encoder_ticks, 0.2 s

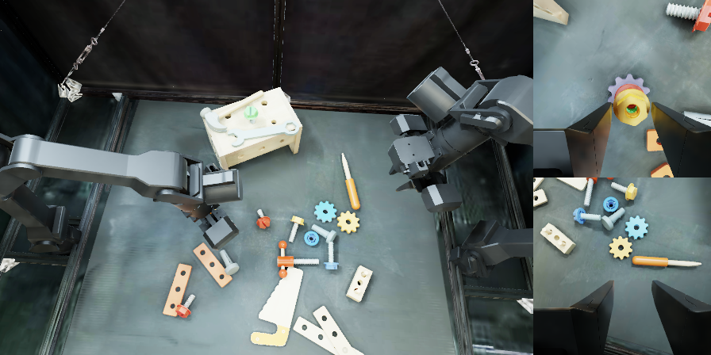R joints -27 71 71 -79 -16 -53, 109 -260 193, -9 33 -94, 97 25 -1, 33. L joints -8 101 72 -53 -6 -33, 63 121 65, 11 -12 -99, -75 -66 -1, 35. Camera -182 -18 793, 43 2 -90, 5 -100 0
1746,2856,2861,1150,1863,1446,33,1956,3202,2869,1445,1985,1675,35

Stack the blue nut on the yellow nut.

1746,2856,2861,1150,1863,1446,34,1955,3198,2879,1431,1985,1673,36
